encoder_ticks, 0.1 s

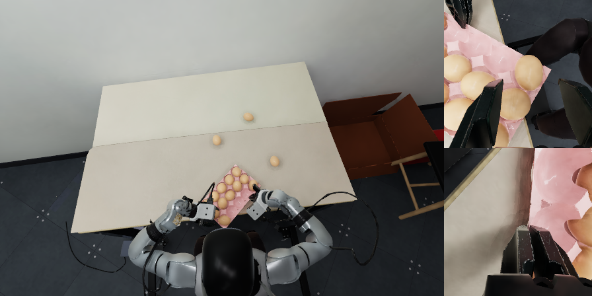R joints -27 -56 33 -11 -22 -20 55, 246 -105 24, 18 47 -87, 60 64 47, 3. L joints -27 61 -20 -41 -25 42 -68, 168 43 93, -13 -74 -66, -98 20 -3, 49. Camera 48 24 1025, 39 -2 -92, -4 -100 0
1739,1409,2422,1922,1794,1825,2674,3,1741,2746,1820,1577,1766,2526,1273,49

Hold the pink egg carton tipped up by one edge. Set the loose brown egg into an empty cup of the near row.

1758,1407,2416,1932,1777,1800,2634,0,1729,2785,1897,1587,1712,2528,1221,50
